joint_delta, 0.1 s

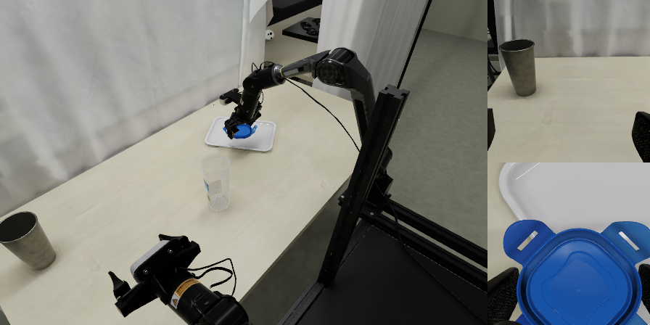R joints 8 118 -82 -6 41 13, 459 -231 81, 32 -1 -95, 1 -100 1, 87. L joints -1 0 0 10 20 -8, 179 313 201, 97 7 -24, 6 -100 -5, 99. Camera -175 397 715, 52 -53 -67, -72 -70 0

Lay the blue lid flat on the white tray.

R472556407525530444477
